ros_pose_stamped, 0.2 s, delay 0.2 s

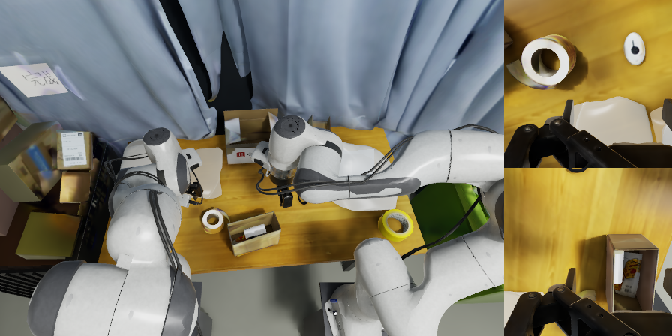R 311 -54 241, 0 0 -100, -97 -26 0, 87. L 336 270 168, -1 -1 -100, 26 97 -1, 87. Camera -120 28 1127, 51 0 -86, 1 -100 0
right_pose: {position: {x: 0.3112, y: -0.0543, z: 0.2408}, orientation: {x: 0.793, y: -0.609, z: -0.002, w: 0.001}}
right_gripper: {position: 0.0874}
left_pose: {position: {x: 0.3357, y: 0.2696, z: 0.1677}, orientation: {x: -0.130, y: -0.992, z: 0.004, w: 0.003}}
left_gripper: {position: 0.0872}

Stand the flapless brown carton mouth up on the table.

finished: true
